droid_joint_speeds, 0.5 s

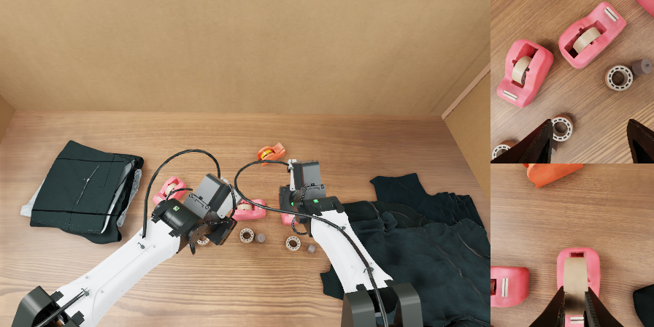R joints 9 96 62 -23 1 6, 414 -192 109, 54 6 -84, 5 -100 -3, 15. L joints -38 100 77 -43 1 1, 327 3 134, 32 -25 -91, -61 -79 1, 57. Camera 68 -48 889, 49 -1 -87, 0 -100 2

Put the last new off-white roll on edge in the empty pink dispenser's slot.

[0.00, -0.01, -0.01, 0.01, 0.00, 0.01, 0.91, 0.00, -0.01, -0.01, 0.01, 0.00, 0.01, 0.36]
